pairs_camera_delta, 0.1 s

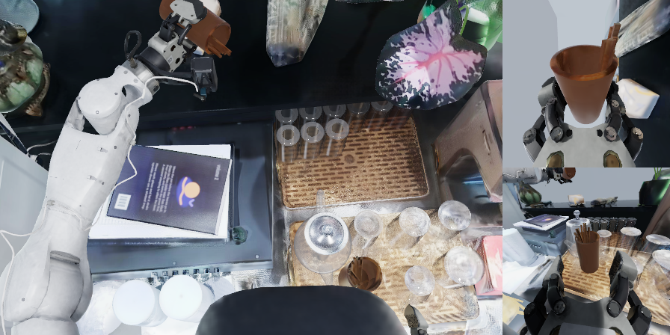R 246 271 821, -37 -87 33, 93 -35 12, 88. L -98 -281 857, 64 -73 25, 7 38 92, 72. Camera 1067, -7 -37 -93

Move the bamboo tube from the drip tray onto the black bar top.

R: position x=-8 y=+10 z=+35 rotation rx=-3.4 ry=+5.5 rz=+5.2 grip=+1 | L: position x=+0 y=+0 z=+0 rotation rx=-0.1 ry=+0.0 rz=+0.0 grip=-41
